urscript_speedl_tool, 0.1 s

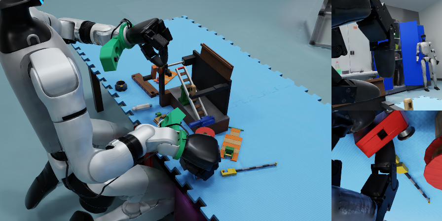R 86 635 569, 3 100 5, 98 -4 20, 20, tips 7 72 125, 4 102 118, -42 46 51. L -5 425 744, 61 71 -35, -45 68 58, 14, tips -4 -78 126, -4 -99 121, -46 -48 60. Camera 655, 0 62 79, 100 0 0

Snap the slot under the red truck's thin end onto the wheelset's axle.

speedl(in_tool([-0.003, -0.003, 0.009, 0.00, 0.00, 0.00]), a=5) # right
rq_move(255) # right
set_thumb([0.000, 0.000, 0.000]) # right
set_index([0.000, 0.000, 0.000]) # right
set_middle([0.000, 0.000, 0.000]) # right
speedl(in_tool([0.000, 0.000, 0.000, 0.00, 0.00, 0.00]), a=5) # left
rq_move(202) # left
set_thumb([0.000, 0.000, 0.000]) # left
set_index([0.000, 0.000, 0.000]) # left
set_middle([0.000, 0.000, 0.000]) # left
